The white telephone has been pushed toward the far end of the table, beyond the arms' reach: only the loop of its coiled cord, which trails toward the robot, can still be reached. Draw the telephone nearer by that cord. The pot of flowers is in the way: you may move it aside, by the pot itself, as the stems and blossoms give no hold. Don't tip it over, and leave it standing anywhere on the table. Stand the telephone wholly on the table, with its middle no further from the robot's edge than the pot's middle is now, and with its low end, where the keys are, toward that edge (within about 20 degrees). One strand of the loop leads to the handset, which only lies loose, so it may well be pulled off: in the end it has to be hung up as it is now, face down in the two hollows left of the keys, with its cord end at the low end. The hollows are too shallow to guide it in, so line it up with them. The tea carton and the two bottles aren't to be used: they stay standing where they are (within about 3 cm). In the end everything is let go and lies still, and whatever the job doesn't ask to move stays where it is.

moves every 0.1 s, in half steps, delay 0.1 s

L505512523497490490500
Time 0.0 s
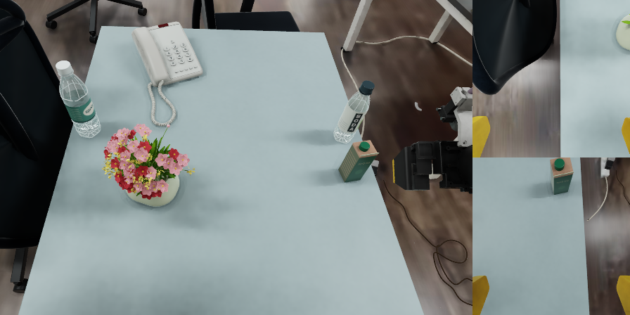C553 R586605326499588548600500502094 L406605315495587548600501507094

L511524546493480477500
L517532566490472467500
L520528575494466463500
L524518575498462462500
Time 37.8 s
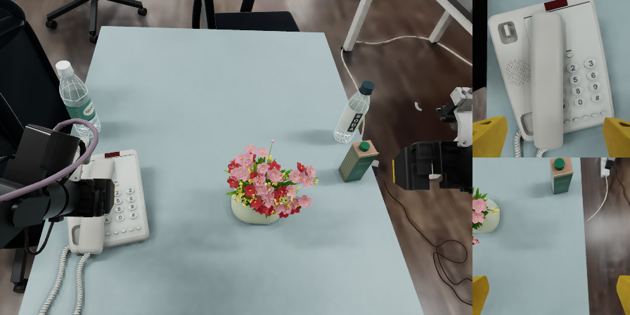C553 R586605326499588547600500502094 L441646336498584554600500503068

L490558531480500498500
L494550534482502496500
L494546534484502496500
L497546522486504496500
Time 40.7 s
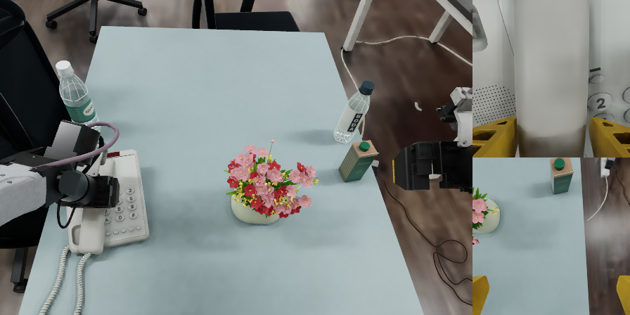C553 R586605326499588547600500502094 L438666346498591541600500504045

L500500500500500500460
L500500500500500500460
L502500500500500500460
L500482500
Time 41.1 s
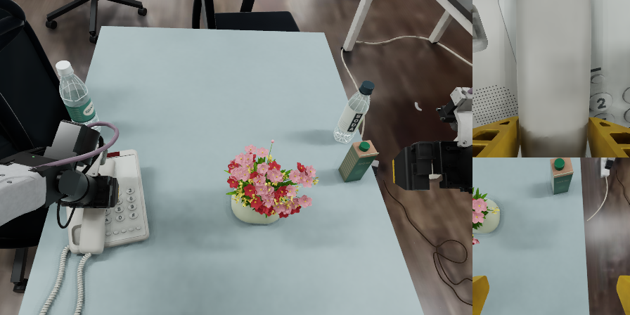C553 R586605326499588547600500502094 L438666346498591541600500504045

L498464500
L482464502500490498490
L473464509505482494490
L468466512507478495490
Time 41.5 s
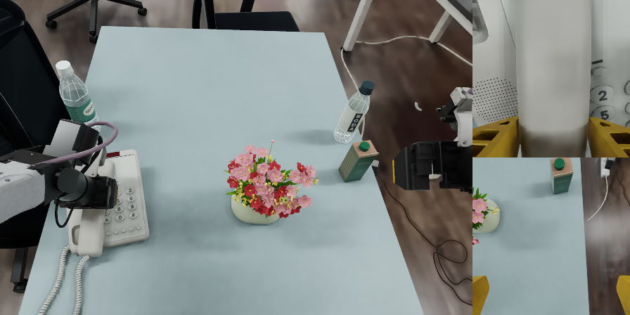C553 R586605326499588547600500502094 L438666344500593538600499504045

L462466512508474497490
L458468513508470499490
L460468514510472499490
L466468514510476499490
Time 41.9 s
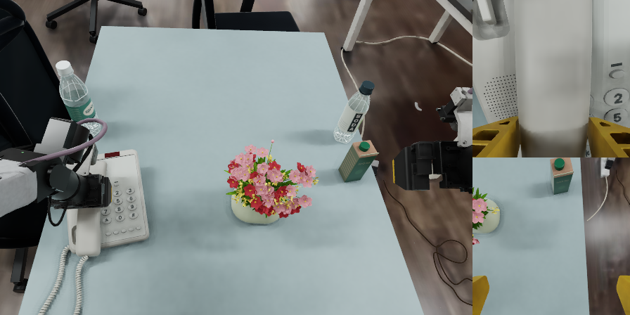C553 R586605326499588547600500502094 L434666344499593537599496513045

L468470512510478499490
L470470513510478499490
L477470511510482501490
L483470510510486501490
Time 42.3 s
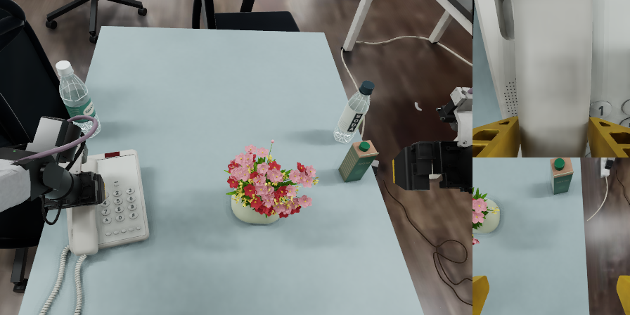C553 R586605326499588547600500502094 L431666344497593537598495520045

L487470511510488501490
L491470509510490501490
L491470509510492503490
L493470509510492503490
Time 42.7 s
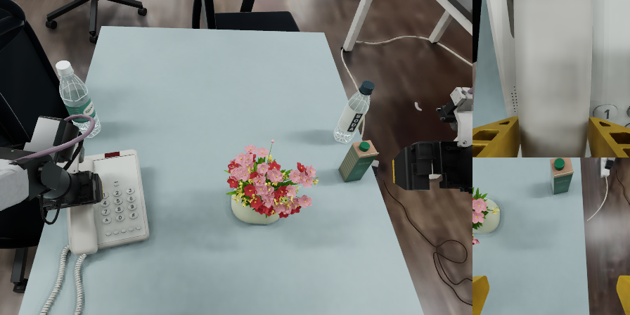C553 R586605326499588547600500502094 L430666344496593537597495522045

L495472509508494501490
L497474510508496501490
L499478508506498501490
L501484508
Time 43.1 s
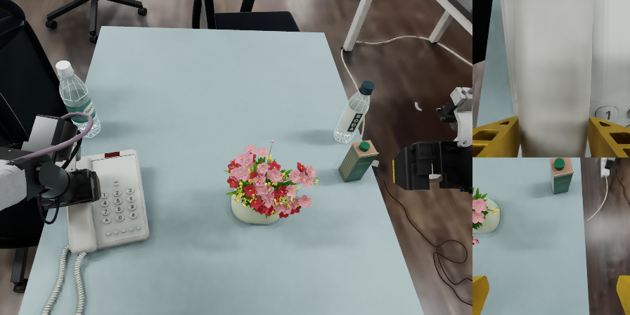C553 R586605326499588547600500502094 L429664345494592539597496525045

L501488508
L501492508
L503492508
L503494506
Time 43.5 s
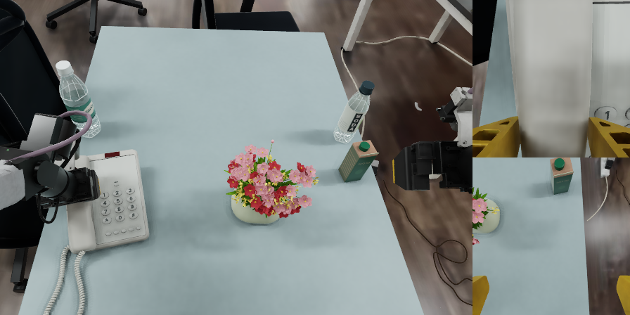C553 R586605326499588547600500502094 L429663345494592539597496525045

L502496504
hold
hold
hold
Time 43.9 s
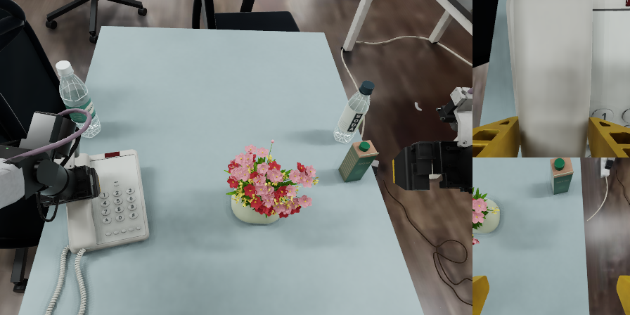C553 R586605326499588547600500502094 L429663346494591540597495525045

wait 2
L500508500
L498512500
L498516498
L496522498
L495528493
L493532489
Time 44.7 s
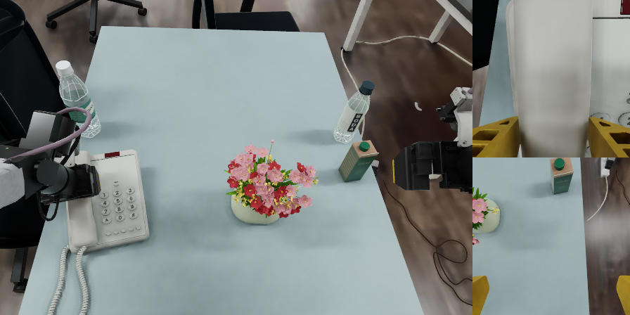C553 R586605326499588547600500502094 L429662347494590543597494525045

L494534485494502499490
L494536483492502501490
L494536481492502501490
L494534481492502501490
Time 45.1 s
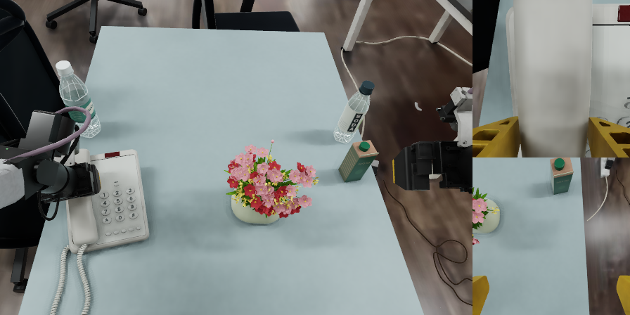C553 R586605326499588547600500502094 L429662348494590543597494525045

L494534481492502501490
L494534481492502501490
L496528483492502499490
L497520488494502499490
L499520490494500499490
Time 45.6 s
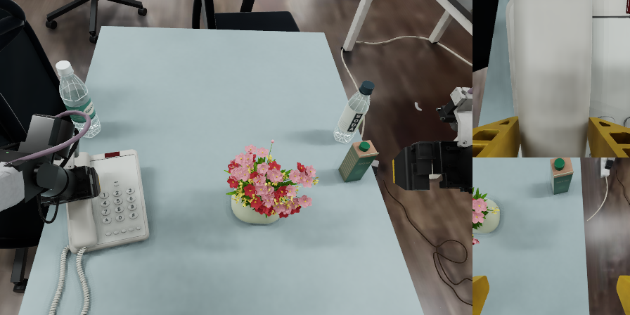C553 R586605326499588547600500502094 L428664347495590543597494525045

L499518488494500501490
L499514490494500501490
L500508498
L500504500
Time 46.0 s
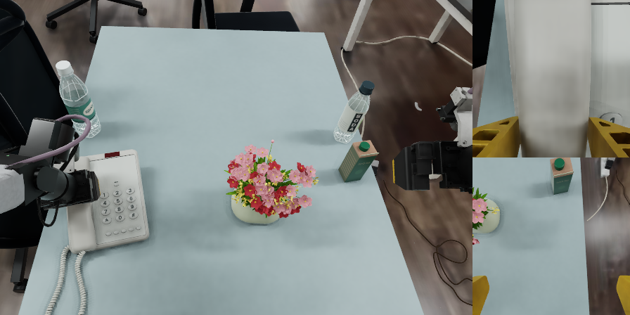C553 R586605326499588547600500502094 L428665345495591541597495525045

L500504500
L500504500
hold
hold
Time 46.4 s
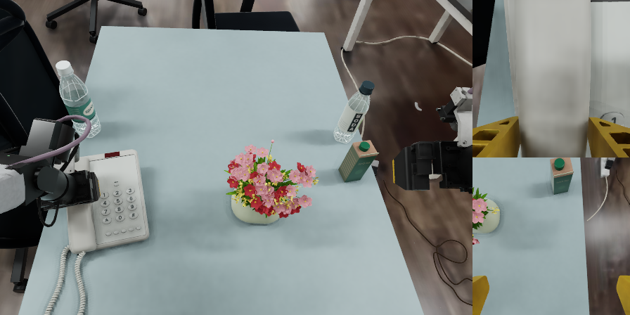C553 R586605326499588547600500502094 L428666345494591541597495525045

hold
L500500502500500500522
L500500502500500500522
L500500502500500500519
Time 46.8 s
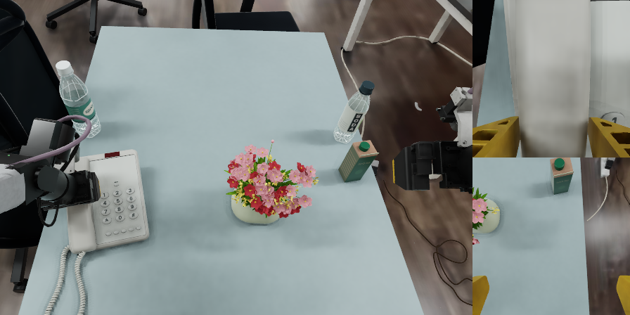C553 R586605326499588547600500502094 L428667345494592539597496525065

L501492506
L501488506
L501488506
L502462500
L505436493
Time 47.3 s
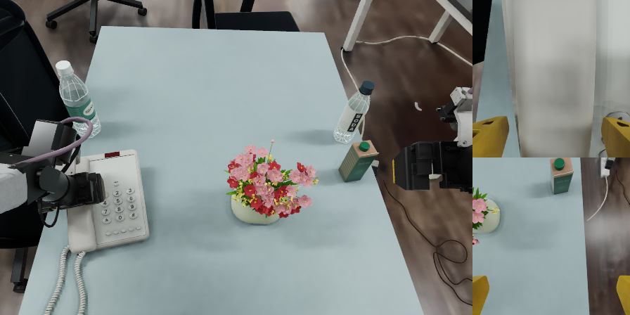C553 R586605326499588547600500502094 L428667344494593537597496525065

L510404481516500504507
L517376476531500508507
L520364462539498513511
L521378444536496516508
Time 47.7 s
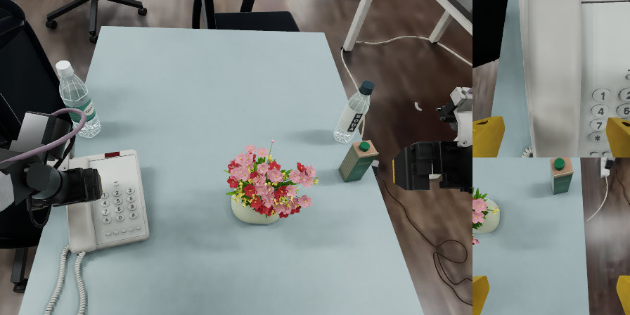C553 R586605326499588547600500502094 L430651341492588547597497522076

L508434451521494512500
L495478469509492507500
L490508483500492504500
L494514483498494502500
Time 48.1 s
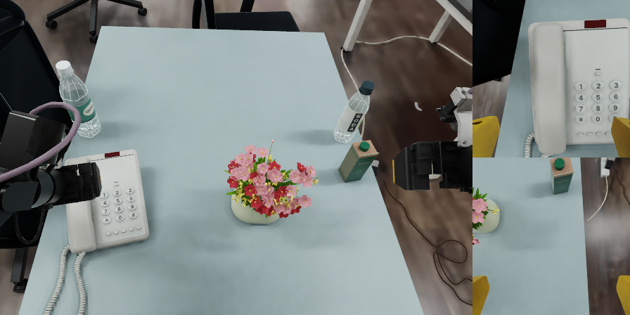C553 R586605326499588547600500502094 L432641336487582555597500523079

L496510485
L498510486
L499504490
L501498494
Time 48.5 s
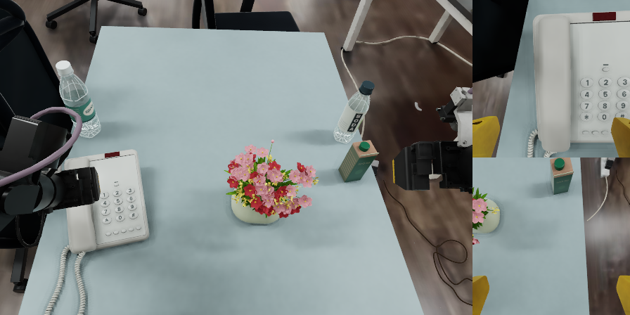C553 R586605326499588547600500502094 L431643335486583554597501525079

L502496496
hold
hold
hold
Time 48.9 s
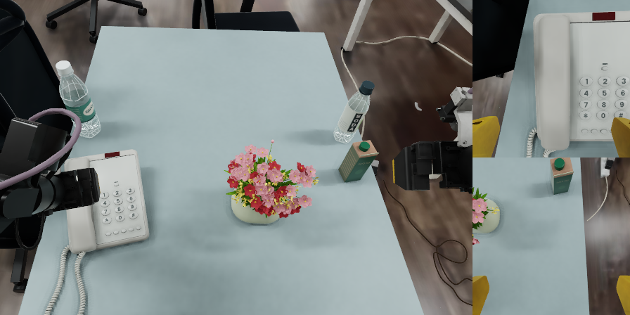C553 R586605326499588547600500502094 L431643334486583554597500525079

hold
L496526516492500499494
L493552529484500496494
L494556532482502496500
L495564540481502494492
L499552546485504492492
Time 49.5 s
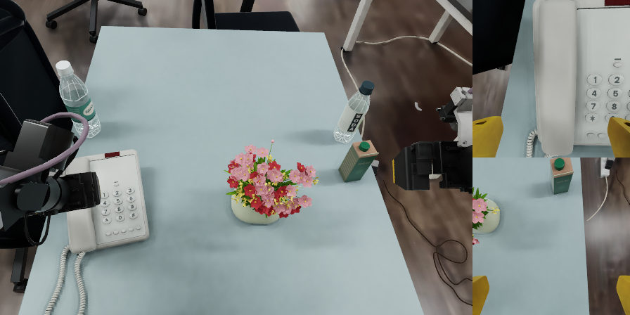C553 R586605326499588547600500502094 L430651336485587546596502526070

L498546550487506492500
L499540542489506493500
L502530538495506493500
L504526537499506494500
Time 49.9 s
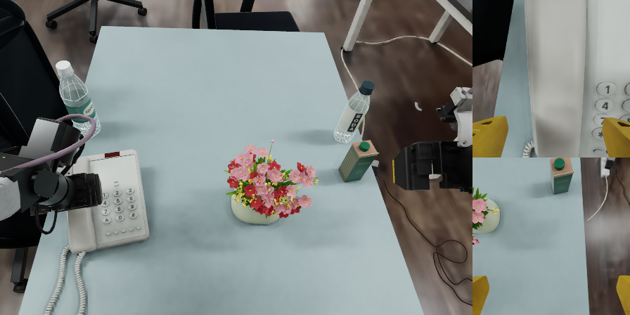C553 R586605326499588547600500502094 L429660340487591540597502526067

L502522532499506494500
L501520526498504496500
L499520524498504496500
L499520522
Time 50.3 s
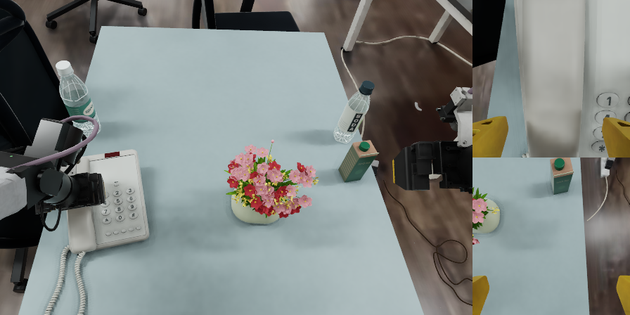C553 R586605326499588547600500502094 L429662342488591540597501526067

L500524520
L498526516496504498500
L498528514496504498500
L499524510496504498500
